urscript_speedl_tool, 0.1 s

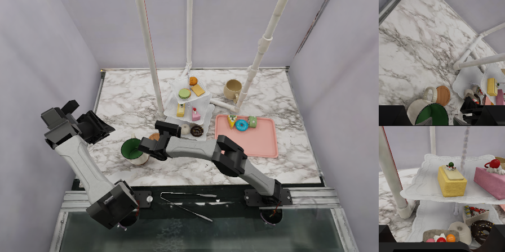R -75 878 462, 22 30 93, 97 1 -23, 45. L -307 718 373, 22 69 69, 77 -56 32, 32. Camera 961, 0 87 49, 100 0 0

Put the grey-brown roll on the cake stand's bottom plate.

speedl(in_tool([-0.045, -0.040, 0.089, -0.11, 0.11, 0.00]), a=5) # right
rq_move(123) # right
speedl(in_tool([0.000, 0.000, 0.000, 0.00, 0.00, 0.00]), a=5) # left
rq_move(144) # left
